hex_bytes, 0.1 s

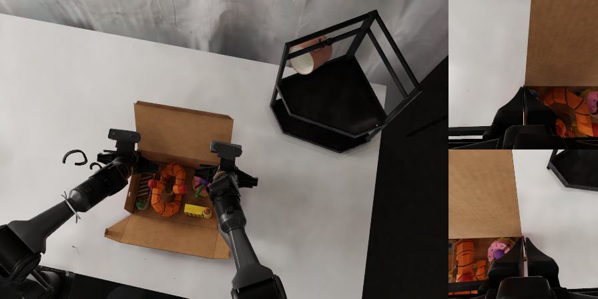R 9 1176 278, 6 90 42, 99 1 -16, 8. L -244 1174 322, 9 87 49, 99 0 -17, 5. Camera 1272, 0 96 28, 100 0 0

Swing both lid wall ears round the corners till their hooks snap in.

800800800800800800F16800800800800800800FFF
